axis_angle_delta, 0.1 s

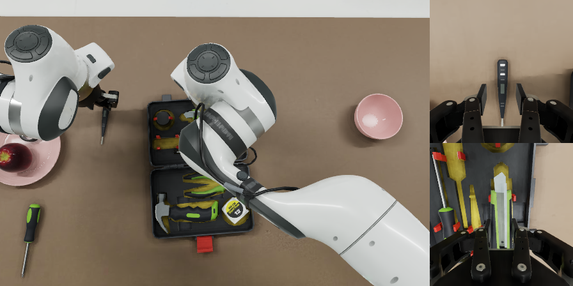R 652 -10 48, 2 -3 -100, 100 4 2, 34. L 671 280 52, 0 0 -100, -7 -100 0, 42. Camera 439 7 869, 16 -2 -99, -1 -100 2

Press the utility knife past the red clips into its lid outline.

right position: 0.2 1.0 -0.6; rotation: 0.78 0.49 0.39 2.6; gripper: 0.0
left gripper: 4.2
